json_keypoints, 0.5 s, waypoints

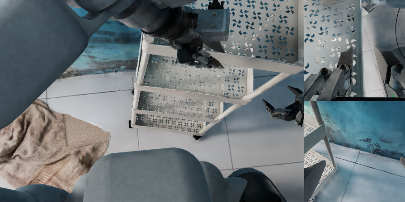R 293 -453 364, 75 31 -59, 37 -93 -3, 101. L 273 -159 837, -16 -63 -76, -98 21 3, 30. Camera 83 -11 1395, 21 -2 -98, -10 -100 0
{"right": {"points": [202.9, -489.9, 434.8, 270.4, -396.1, 366.0, 314.7, -509.0, 362.6]}, "left": {"points": [292.0, -82.9, 928.2, 248.3, -153.7, 838.2, 296.9, -164.3, 836.7]}}

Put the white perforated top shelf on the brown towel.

{"left": {"points": [290.6, -88.6, 920.7, 261.0, -162.6, 830.5, 280.5, -167.0, 829.8]}}
